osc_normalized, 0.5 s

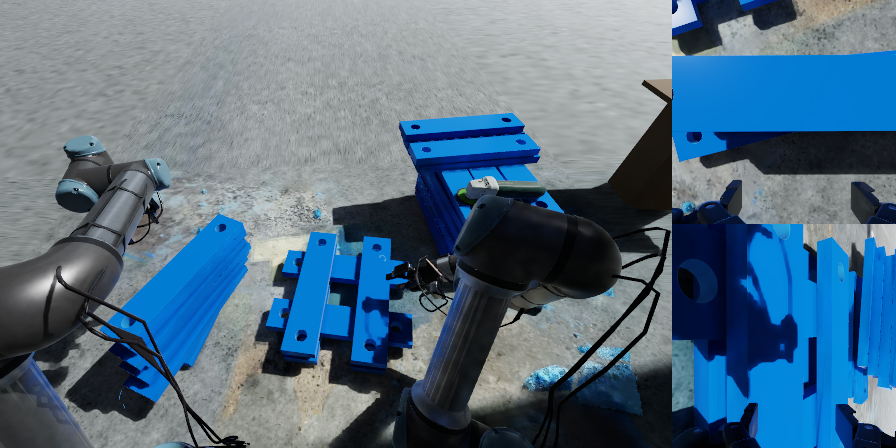R 543 -205 162, 15 81 -57, 10 56 82, 65. L 607 577 398, 0 0 -100, -88 48 0, 87. Camera -62 -12 1117, 68 0 -73, -3 -100 -2

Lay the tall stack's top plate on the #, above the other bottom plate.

[-0.006, -0.041, 0.386, 0.000, 0.000, 0.000, -0.49, 0.000, 0.000, 0.000, 0.000, 0.000, 0.000, -1.00]
